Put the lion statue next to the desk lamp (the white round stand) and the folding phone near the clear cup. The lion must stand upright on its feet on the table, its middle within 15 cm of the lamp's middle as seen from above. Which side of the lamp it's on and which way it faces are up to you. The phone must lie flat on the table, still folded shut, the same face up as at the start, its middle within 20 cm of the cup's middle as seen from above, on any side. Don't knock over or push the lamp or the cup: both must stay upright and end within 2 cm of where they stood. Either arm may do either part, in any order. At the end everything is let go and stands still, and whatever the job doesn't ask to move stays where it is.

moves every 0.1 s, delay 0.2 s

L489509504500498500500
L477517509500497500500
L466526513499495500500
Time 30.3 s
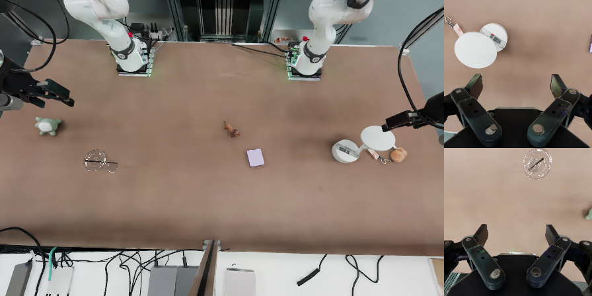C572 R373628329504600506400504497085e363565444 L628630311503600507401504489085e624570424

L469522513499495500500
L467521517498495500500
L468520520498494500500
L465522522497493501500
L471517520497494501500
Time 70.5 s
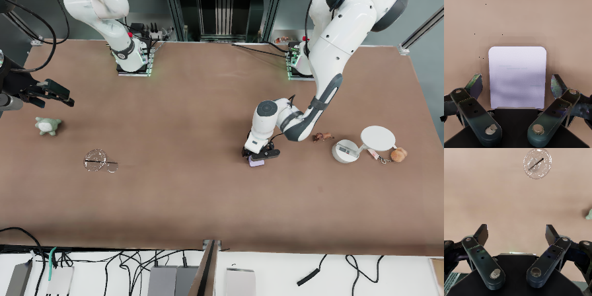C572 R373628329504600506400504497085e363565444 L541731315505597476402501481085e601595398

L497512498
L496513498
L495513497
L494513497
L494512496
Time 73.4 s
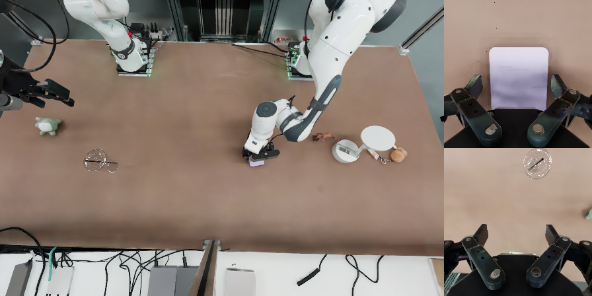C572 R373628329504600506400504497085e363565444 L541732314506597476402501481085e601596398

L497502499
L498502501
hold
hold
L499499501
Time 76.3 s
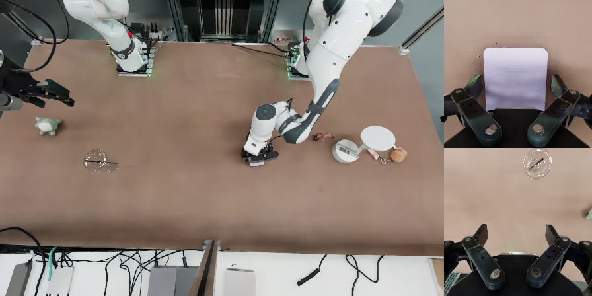C572 R373628329504600506400504497085e363565444 L540735314505597477402500481085e600598396

hold
hold
L500498499
L501498498
L501499499
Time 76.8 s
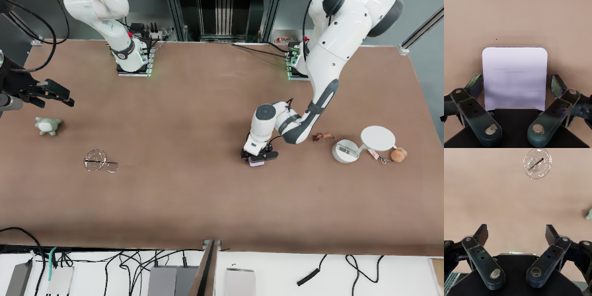C572 R373628329504600506400504497085e363565444 L540736314505597477402500481085e600599396

L502499499
hold
hold
hold
hold
L500499500500499500460
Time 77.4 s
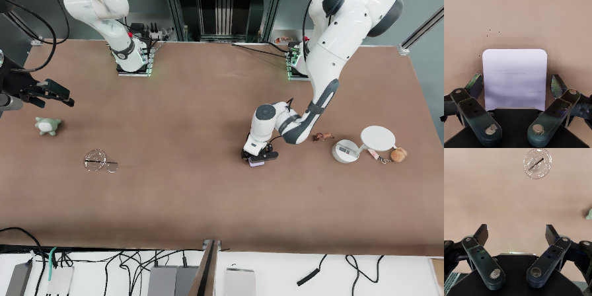C572 R373628329504600506400504497085e363565444 L540736314505597476402500481085e600599396

L500499500500499500460
L500499500500499500460
L500500501500499500460
L500500501500499500460
L500500501500499500460
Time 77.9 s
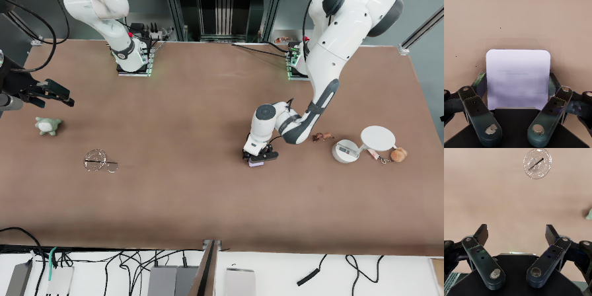C572 R373628329504600506400504497085e363565444 L540735314505597476402500481075e600599396

hold
hold
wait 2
L500492501
L500485501
L500468501
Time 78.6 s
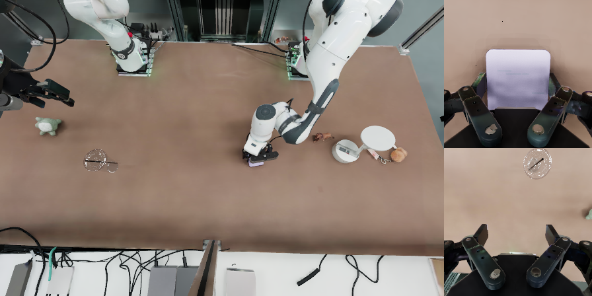C572 R373628329504600506400504497085e363565444 L540735314505597476402500481075e600598397

L500452501
L501457503
L503467506
L504482509503500500490
L505494511504500501490
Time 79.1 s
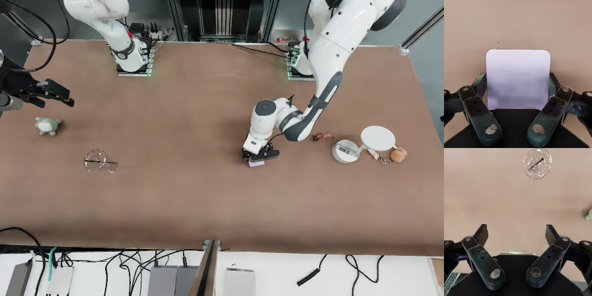C572 R373628329504600506400504497085e363565444 L539726311506596473402500480075e600595399

L504499511505501501490
L503499510505501501490
L503497507504501501490
L502495504
L501495502
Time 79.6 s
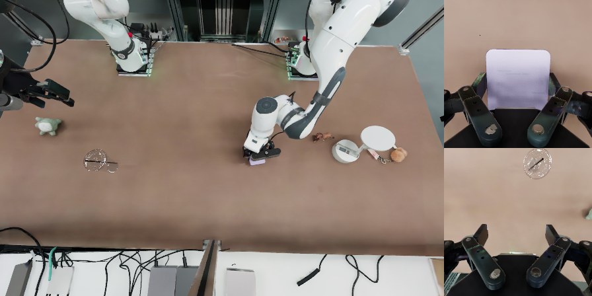C572 R373628329504600506400504497085e363565444 L540725313506597475402501480075e601593400

L500496502
L500498501
hold
hold
hold
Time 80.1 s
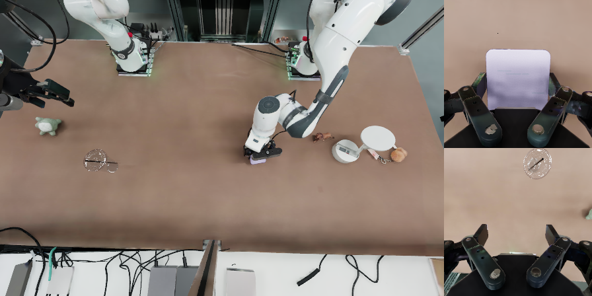C572 R373628329504600506400504497085e363565444 L540723314505597477402501481075e602592401

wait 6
L486500506499496500490
L473499513499492500490
L461499520499488500490
L463498517499489499490
L461497516499488499490
L461497513498486500490
L459498513498485500490
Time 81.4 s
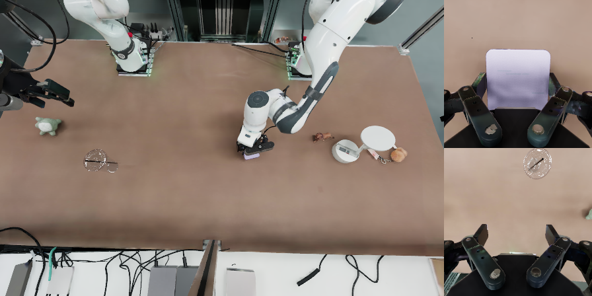C572 R373628329504600506400504497085e363565444 L531723321507597478403501474075e598592403

L466500509498487500490
L463502510499487500490
L461504510499486500490
L457505512499484500490
L462505508498487500490
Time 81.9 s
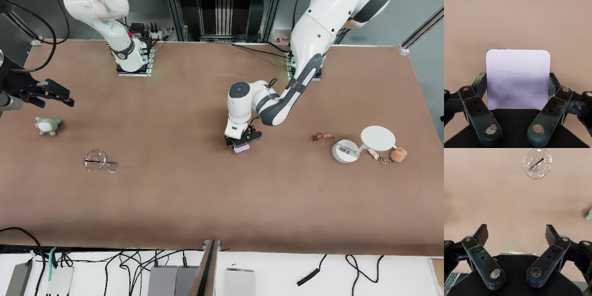C572 R373628329504600506400504497085e363565444 L519720329510597479408501461075e591592406

L460508509498486500490
L459510510498486500490
L456511512498484500490
L462511508498487500490
L464515507498485500490
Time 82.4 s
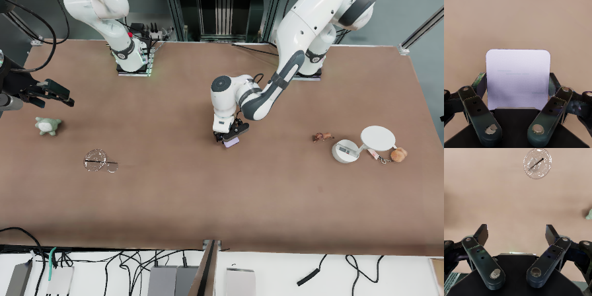C572 R373628329504600506400504497085e363565444 L506721336513597481414501449075e583596408

L469519504498485500490
L472520502498484499490
L478518499498487499490
L483519496498491500490
L488520494498494500490
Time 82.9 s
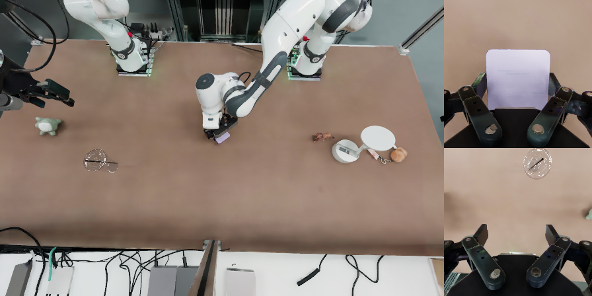C572 R373628329504600506400504497085e363565444 L495724342516597483422502437075e576602409

L492519493498495500490
L494518492498495500490
L493514493498496500490
L493513493497496500490
L493514493497496500490
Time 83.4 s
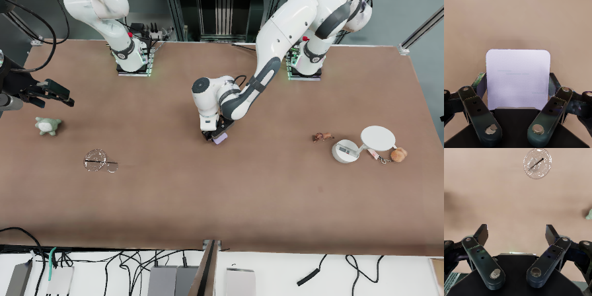C572 R373628329504600506400504497085e363565444 L493729343517597484425502434075e573607408

L493514493497496500490
L494513493497497501490
L494513493497497501490
L493510493497497501490
L493508492497497501490
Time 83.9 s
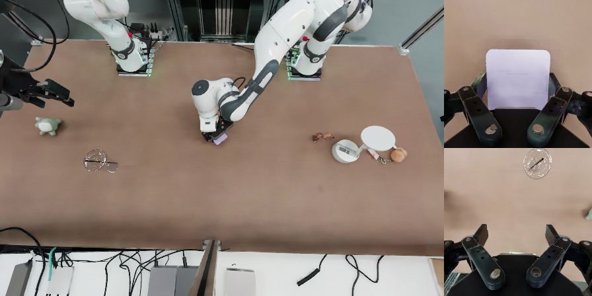C572 R373628329504600506400504497085e363565444 L493732343518597485425503434075e572609408

L492507492497497501490
L492507492497497501490
L493507492497497501490
L494507493497497501490
L495506495497498501490
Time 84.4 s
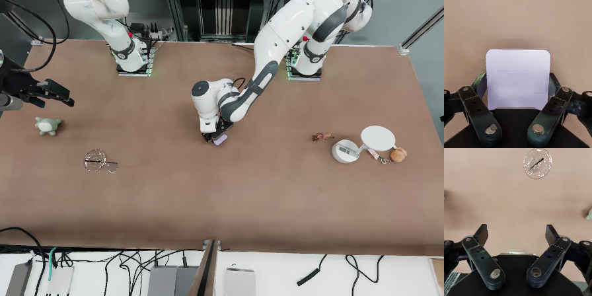C572 R373628329504600506400504497085e363565444 L492732343518597484426503433075e572610408

L497503496
L499500497
L501498498
L502497498
L502498499
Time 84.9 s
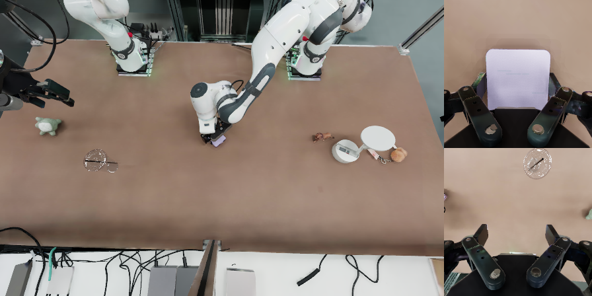C572 R373628329504600506400504497085e363565444 L491735342517597483428501431075e570612408

L503498499
L502498500
L502498501
L502498501
L502499501
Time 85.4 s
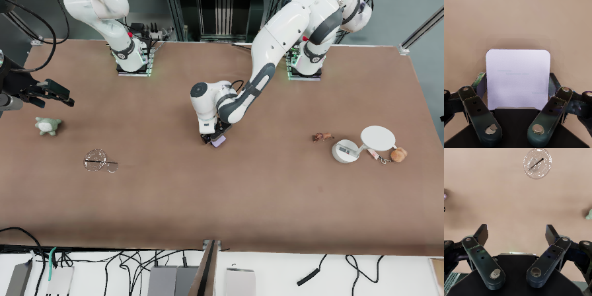C572 R373628329504600506400504497085e363565444 L491734341517597482427500431075e570612408

L502499502
R512509502500498500500 L502500502
R524517504500496500500 L502502502
R535526506499494500500 L502503502
R532525505499494500500 L502504502
R533527507499494500500 L502504502
R533527508499495500500 L502504501
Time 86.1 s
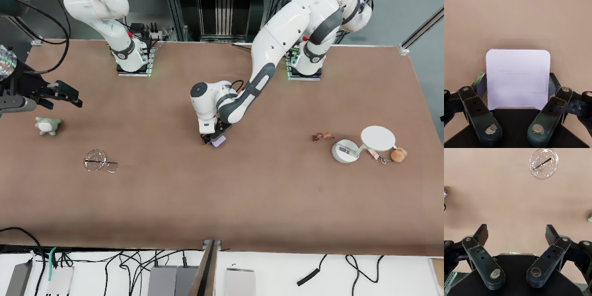C572 R379631329504600506400504493085e364565444 L491735341517597482427500431075e570612408

R536529508498495500500 L501504501
R529524508498496500500 L501504501
R530525509498496500500 L501504501501500500514
R531525509498495500500 L501504501501500500510
R535528509498495500500 L501503501501500500510
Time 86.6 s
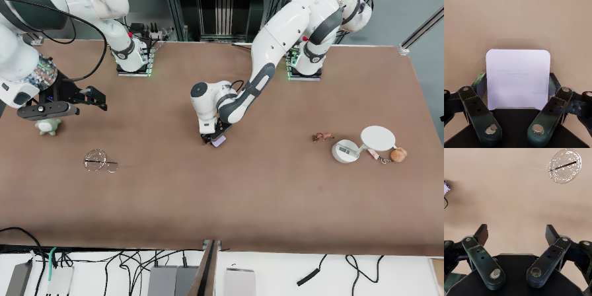C572 R391641331503600506401504485085e366565444 L491735341517597482427500431075e570612408

R529523508499496500500 L501503500501500500509
R530524508499496500500 L501495500
R531526507498495501500 L501487500
R536530506498495500500 L502480500
R530526505499496501500 L502479501
